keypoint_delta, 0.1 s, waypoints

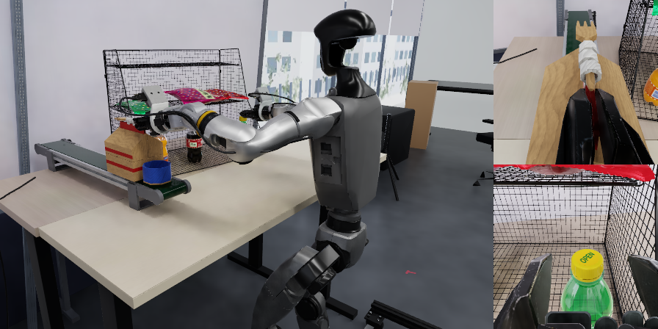R 7 266 1406, -65 18 74, 76 0 66, 56. L -282 221 978, -75 25 61, 63 1 78, 6. Camera 443, 0 32 95, 100 -1 0

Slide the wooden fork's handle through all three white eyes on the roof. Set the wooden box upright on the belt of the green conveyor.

R500499499497501497504500504 L499507501499501498506502507
